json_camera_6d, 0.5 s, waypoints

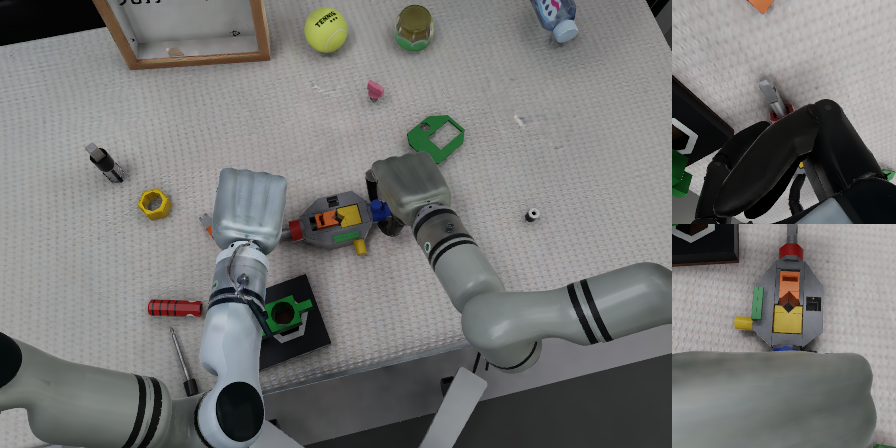R 62 -16 805, -48 42 77, -29 -91 31, 28, tips -16 97 109, -33 122 134, -29 87 77, -41 86 60, -60 81 54. L -89 -5 744, 25 21 94, 16 -97 17, 22, tips 16 95 110, 41 114 137, 36 84 80, 49 85 63, 64 81 53. Camera 770, 0 -32 -95
{"right": {"position": [0.062, -0.016, 0.805], "rotation": [-0.829, 0.080, -0.553, -0.292, -0.906, 0.307], "gripper": 0.028, "thumb": [-0.016, 0.097, 0.109], "index": [-0.033, 0.122, 0.134], "middle": [-0.029, 0.087, 0.077], "ring": [-0.041, 0.086, 0.060], "little": [-0.060, 0.081, 0.054]}, "left": {"position": [-0.089, -0.005, 0.744], "rotation": [-0.954, -0.103, 0.280, 0.155, -0.972, 0.174], "gripper": 0.022, "thumb": [0.016, 0.095, 0.110], "index": [0.041, 0.114, 0.137], "middle": [0.036, 0.084, 0.080], "ring": [0.049, 0.085, 0.063], "little": [0.064, 0.081, 0.053]}}

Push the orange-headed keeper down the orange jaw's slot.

{"right": {"position": [0.062, -0.017, 0.805], "rotation": [-0.830, 0.080, -0.552, -0.292, -0.906, 0.307], "gripper": 0.000, "thumb": [-0.016, 0.097, 0.110], "index": [-0.032, 0.122, 0.134], "middle": [-0.029, 0.087, 0.077], "ring": [-0.041, 0.086, 0.060], "little": [-0.060, 0.081, 0.054]}, "left": {"position": [-0.149, -0.006, 0.747], "rotation": [-0.782, -0.622, 0.023, 0.621, -0.777, 0.106], "gripper": 0.031, "thumb": [0.016, 0.095, 0.110], "index": [0.041, 0.114, 0.137], "middle": [0.036, 0.084, 0.080], "ring": [0.049, 0.085, 0.063], "little": [0.064, 0.081, 0.053]}}
